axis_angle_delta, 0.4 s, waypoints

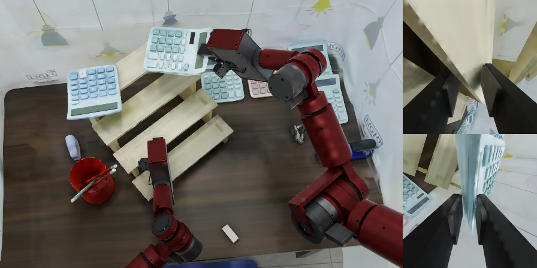R 607 -18 319, 47 69 -55, 12 56 82, 15. L 451 119 115, 85 6 -53, 53 5 85, 26. Camera 60 31 1222, 35 -2 -93, -6 -100 0

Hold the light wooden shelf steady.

right position: 0.3 3.8 -1.5; rotation: -0.09 0.05 -0.99 12.8; gripper: 0.8
left position: 0.0 0.0 0.0; rotation: -0.82 0.53 0.24 0.1; gripper: 1.9
